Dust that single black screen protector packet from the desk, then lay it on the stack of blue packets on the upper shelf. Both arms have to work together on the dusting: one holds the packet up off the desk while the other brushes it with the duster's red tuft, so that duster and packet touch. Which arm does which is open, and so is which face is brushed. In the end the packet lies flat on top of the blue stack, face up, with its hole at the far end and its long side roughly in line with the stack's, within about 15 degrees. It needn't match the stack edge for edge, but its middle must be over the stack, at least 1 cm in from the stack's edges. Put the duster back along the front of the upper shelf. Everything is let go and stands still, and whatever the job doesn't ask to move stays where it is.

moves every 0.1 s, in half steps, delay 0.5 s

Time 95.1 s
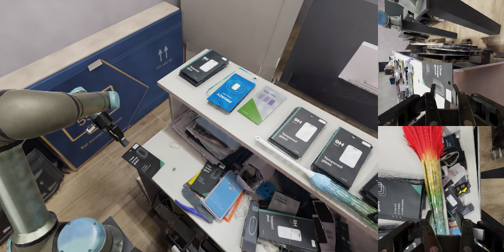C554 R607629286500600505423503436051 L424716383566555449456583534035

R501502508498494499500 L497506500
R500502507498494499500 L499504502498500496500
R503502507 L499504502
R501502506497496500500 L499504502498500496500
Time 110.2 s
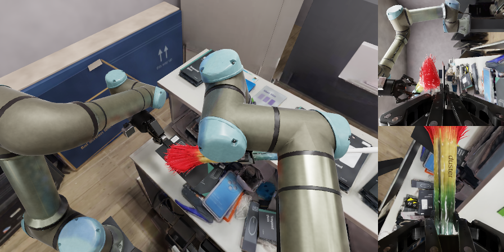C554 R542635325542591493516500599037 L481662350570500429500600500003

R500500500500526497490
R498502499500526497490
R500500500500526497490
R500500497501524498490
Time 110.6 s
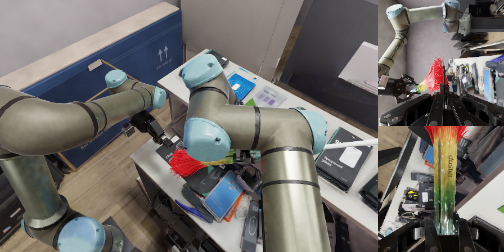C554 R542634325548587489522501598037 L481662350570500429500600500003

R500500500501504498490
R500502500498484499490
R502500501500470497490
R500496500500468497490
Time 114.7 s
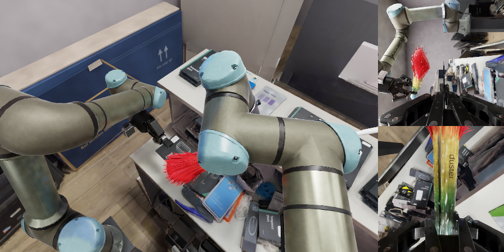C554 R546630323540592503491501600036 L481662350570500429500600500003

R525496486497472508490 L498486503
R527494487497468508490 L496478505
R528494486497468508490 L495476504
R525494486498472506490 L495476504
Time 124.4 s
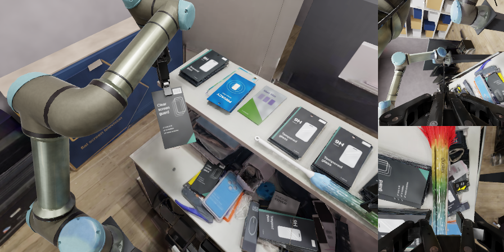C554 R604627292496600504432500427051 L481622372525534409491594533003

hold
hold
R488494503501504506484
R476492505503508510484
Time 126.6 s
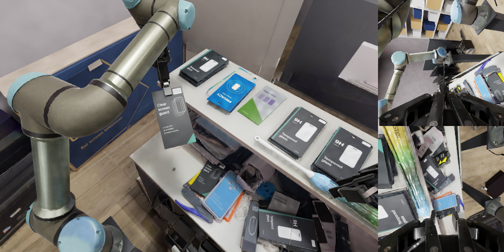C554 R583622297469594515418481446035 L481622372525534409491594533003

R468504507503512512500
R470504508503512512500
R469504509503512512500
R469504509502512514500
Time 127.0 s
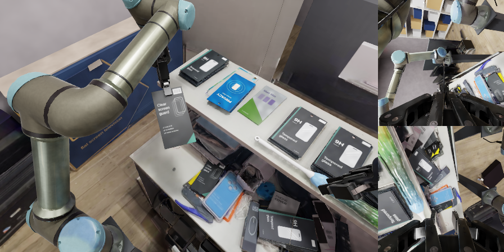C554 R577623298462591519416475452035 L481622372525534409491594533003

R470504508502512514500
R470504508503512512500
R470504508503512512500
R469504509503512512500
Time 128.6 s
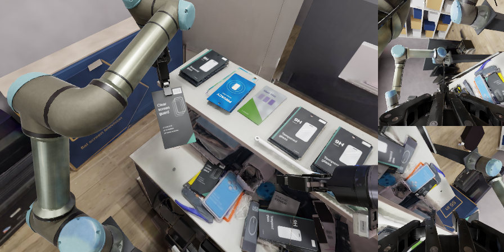C554 R554626304444572540417449476035 L481622372525534409491594533003

R469502509503512512500
R469504509503512512500
R467504508503512512500
R467504508502512514500
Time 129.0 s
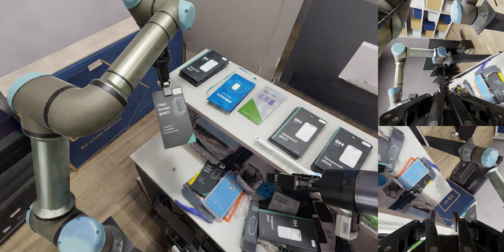C554 R548627306441567545420443481035 L481622372525534409491594533003

R469502509502512514500
R469504509502512514500
R469504509503512512500
R467504508503510512500
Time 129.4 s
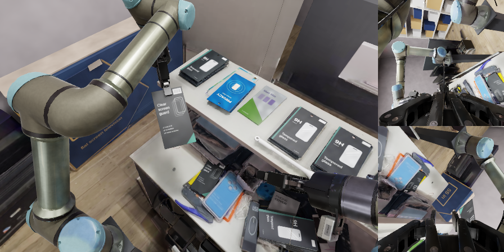C554 R543627308440561551424437486035 L481622372525534409491594533003

R467504508503510512500
R470504508502512514500
R470504508502512514500
R469504509502512514500
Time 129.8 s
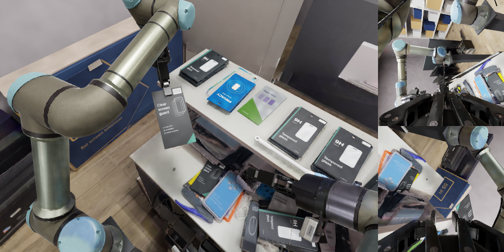C554 R537628309439555557429430491035 L481622372525534409491594533003

R467504508503512512500
R467504508503512512500
R468502507503512512500
R467504508502510514500
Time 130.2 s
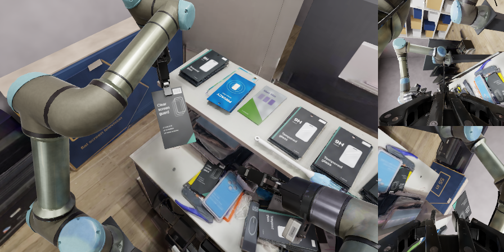C554 R532628311439549562434425495035 L481622372525534409491594533003

R467504508502512514500
R469504509502512514500
R470504508502512514500
R470504508502510514500
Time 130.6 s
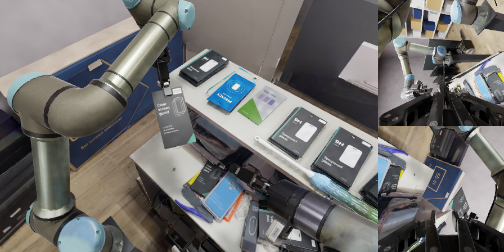C554 R526629312440543568440420498035 L481622372525534409491594533003

R469506509502512514500
R469506509502512514500
R467508508502512514500
R468508507502512514500
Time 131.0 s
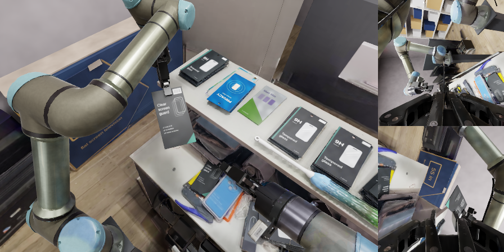C554 R520629314442537573447415501035 L481622372525534409491594533003

R470506508502512514500
R470506508502512514500
R469506509502510514500
R469508509502512514500
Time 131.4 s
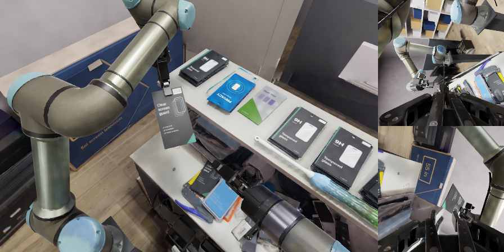C554 R514630316445530578455411503035 L481622372525534409491594533003

R469506509502512514500
R470506508502512511500
R470506510501512513500
R473506513502512514500
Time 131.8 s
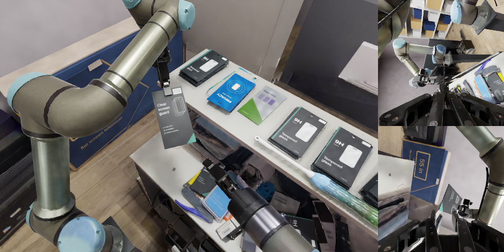C554 R509631317449524582463407504035 L481622372525534409491594533003

R473508517503512517500
R474508516504512515500
R476506512502510511500
R482504514502510511500
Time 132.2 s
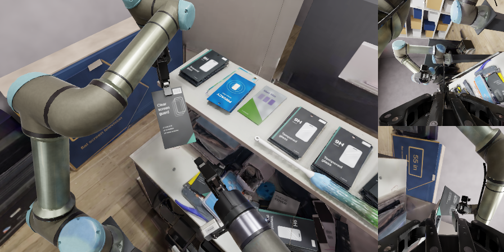C554 R503631319454519586470405505035 L481622372525534409491594533003

R484504515500510510500
R487504518502510511500
R487502515501508508500
R489502515501508508500
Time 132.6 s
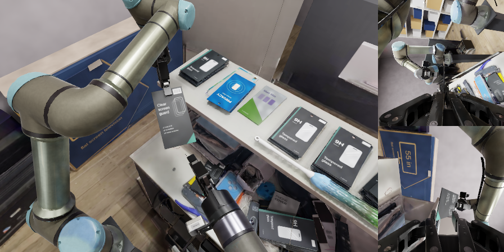C554 R499632322459513590480402505035 L481622372525534409491594533003

R489502512503506507500
R492502511503506507500
R493504510501504506500
R493502510501504506500
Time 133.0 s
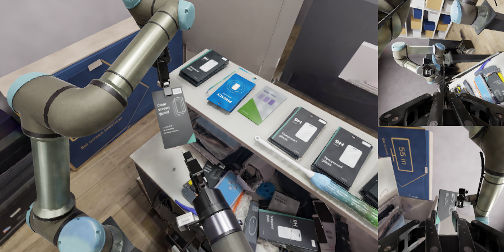C554 R496633324464510593487401505035 L481622372525534409491594533003

R496502509501504506500
R497500510502504504500
R499502509500504503500
R497502508
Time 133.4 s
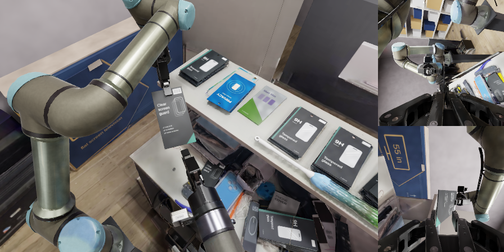C554 R495633327467507594491401505035 L481622372525534409491594533003

R497502508500502503500
R498500506500502503500
R498500506
R498500506500502503500
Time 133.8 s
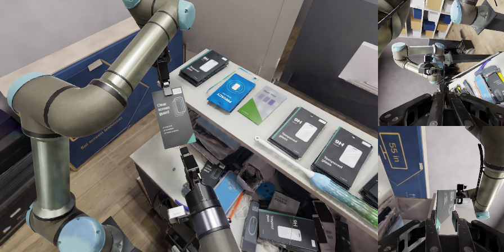C554 R494633328469506595494400504035 L481622372525534409491594533003

R498502506
R498502506500502503500
R498502506500502503500
R498500506
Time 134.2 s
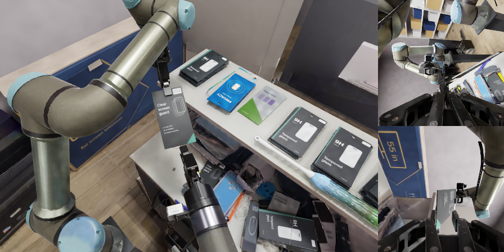C554 R494633329470505595495400504035 L481622372525534409491594533003

R499502504500502503500
R499500504
R498502506500504503500
R498500506
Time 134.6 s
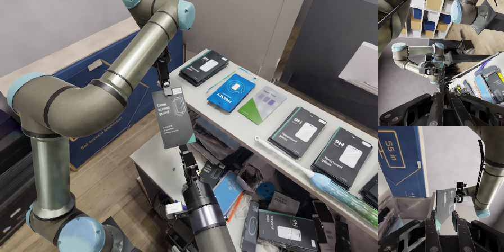C554 R493633330471505596497400504035 L481622372525534409491594533003

R498502503
hold
hold
hold
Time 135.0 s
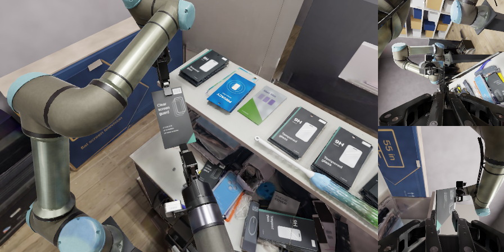C554 R493633331473504596498400504035 L481622372525534409491594533003

R498508503514500505500
R497514508526500509500
R497518508526500509500
R497514508524500508500
R498512506524500508500
R499514509526500509500
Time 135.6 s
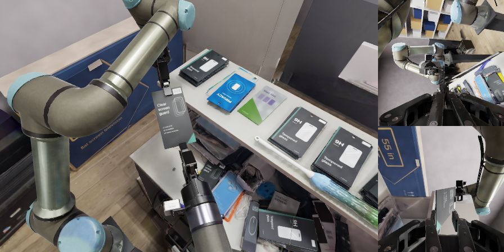C554 R493633332473502596499400501035 L481622372525534409491594533003

R499510504515500506500
R498508506512500504500
R497504508512500504500
R497504510516500505500
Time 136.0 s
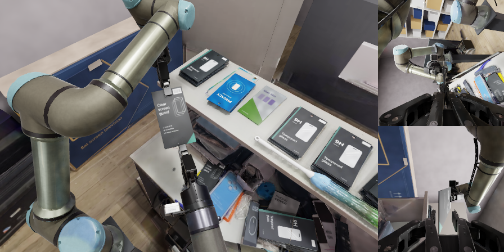C554 R492636333474483595505401484035 L481622372525534409491594533003

R498504506509500504500
R500502507
R497498508502500501500
R499496509
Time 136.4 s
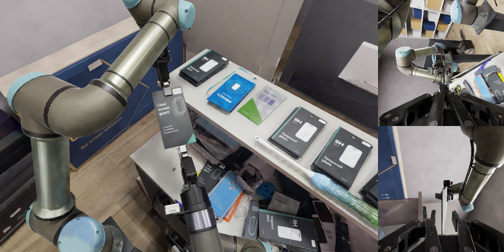C554 R492638334475473593508404474035 L481622372525534409491594533003

R497498508504500501500
R498500506
R499500504
R499500504
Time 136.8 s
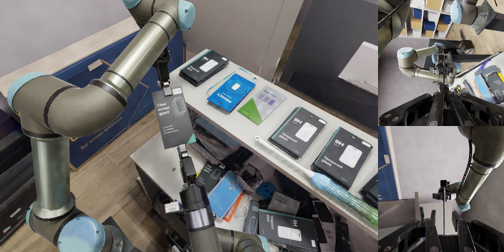C554 R492638336475468591510405470035 L481622372525534409491594533003

R499498504502500501500
R498498506
R499498504
R498500506503500500500
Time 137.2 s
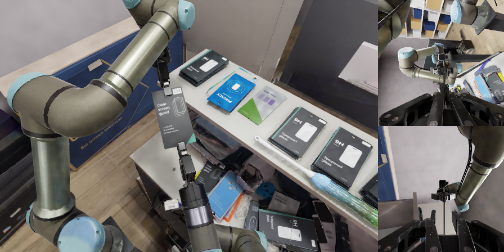C554 R491638337475466591510406468035 L481622372525534409491594533003

R498500506
R498500506
R499498504502500501500
R499498504
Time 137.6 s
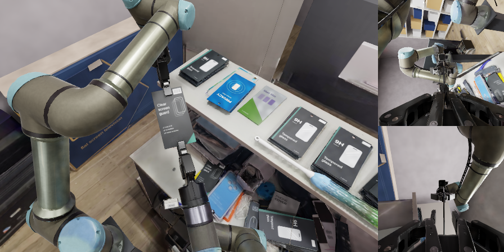C554 R491637338475465591511406467035 L481622372525534409491594533003

R499498504
R499500504502500501500
R499500504
hold
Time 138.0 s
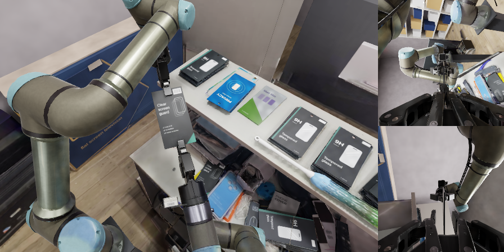C554 R491637339475464590511407466035 L481622372525534409491594533003

R500500500500500500465
R500500500500500500465
R500500500500500500467
R500500500500500500482
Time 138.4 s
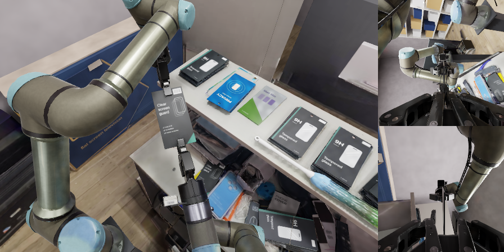C554 R491637339476463590511407465035 L481622372525534409491594533003

hold
hold
hold
hold
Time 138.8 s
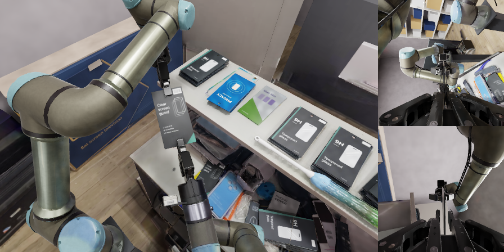C554 R491637339476463590511407465004 L481622372525534409491594533003

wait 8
L500500500500500500532
L502500501500500500532
L500498503500500500532
L500498503500500500520
L497498508502500501509
L496496512
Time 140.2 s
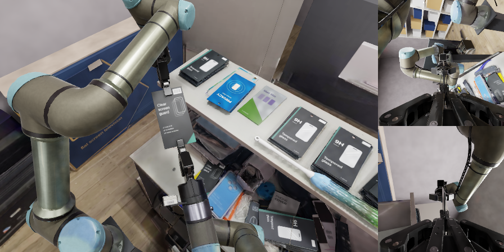C554 R491637339476463590511407465003 L481622372525534409491594533003

L492494521506500502500
L491492526509500501500
L490490530510500503500
L492490529510498503500
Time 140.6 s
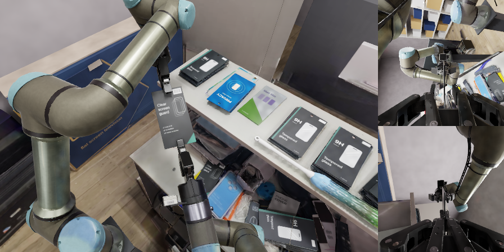C554 R491637339476463590511407465003 L482622373525535409491594533035

R502496504498504499497 L491492523508498503500
R505492506497508498497 L488496516508500503500
R511484513494512498497 L489498509506500502500
R513478517491516499497 L485498504506500502500
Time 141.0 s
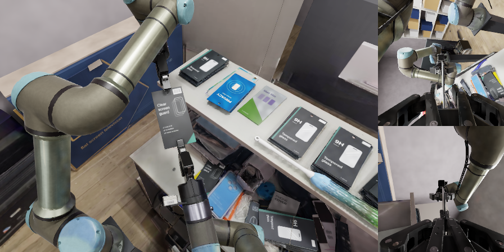C554 R491637339476463590511407465003 L480620377524539411490592538035

R513474519491518499497 L484498501506500502500
R513474517491518499497 L484496501506500502500
R514478518491518499497 L484498498507500500500
R516480522490518500497 L482498497507500500500
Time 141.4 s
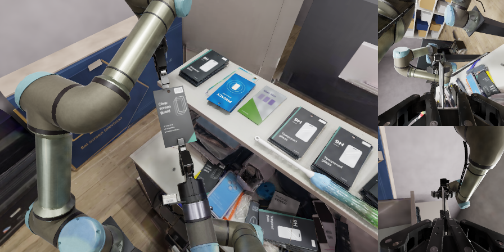C554 R492636341479465591509406466003 L478619380524544413488590542035

R517482525490518500497 L482498494508500503500
R515484521491516499497 L485498497506500502500
R515486521491518499497 L485498494506500502500
R516486522491518499497 L484498495506500502500
